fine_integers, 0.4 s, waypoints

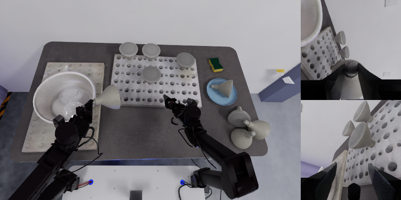R 385 -150 163, 83 51 -23, 9 -53 -84, 57. L 300 195 270, 96 -22 -18, 14 -21 97, 23. Camera 2 -2 925, 44 -7 -90, -2 -100 7
38473,-15028,16342,-18786,4786,-10733,5716,30012,19476,26981,15752,10470,10799,2324

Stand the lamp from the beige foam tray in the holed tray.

29936,-9614,19855,-15957,5894,-7512,5810,31668,7031,23168,13678,10264,10352,0
